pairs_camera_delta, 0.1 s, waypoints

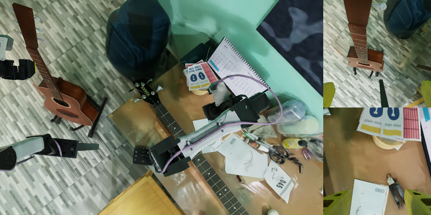R 202 -13 871, -19 -23 95, 91 -42 7, 58. L -493 -146 782, 7 -29 95, 99 11 -4, 94. Camera 1044, 0 -17 -99

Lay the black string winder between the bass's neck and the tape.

R: position x=+20 y=+13 z=+18 rotation rx=+1.3 ry=-2.9 rz=-10.9 grip=-1
